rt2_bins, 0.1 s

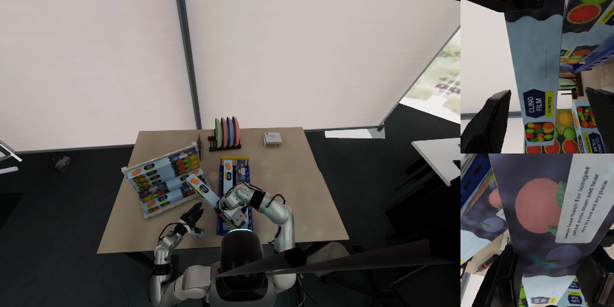R 264 64 205, 26 24 -94, -69 72 -1, 37. L 272 149 190, 78 -62 -3, -2 3 -100, 61. Camera -87 48 1020, 62 -3 -79, -3 -100 2

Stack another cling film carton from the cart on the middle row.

0 128 128 128 128 128 128 173 127 122 129 128 128 122 61
